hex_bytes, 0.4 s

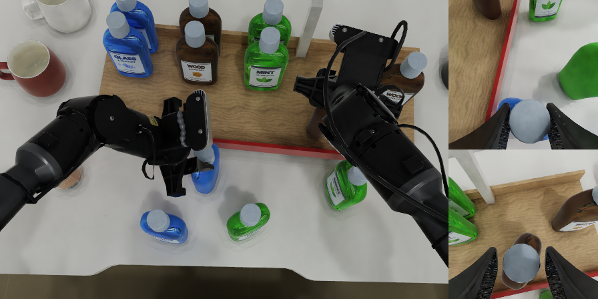R 178 647 284, 16 82 55, 96 0 -29, 42. L -31 706 193, 57 82 2, 7 -2 -100, 32. Camera 864, 0 96 28, 100 0 0

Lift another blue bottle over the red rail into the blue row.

8118376B89187C268F92A8268097C98017EB7EBD55
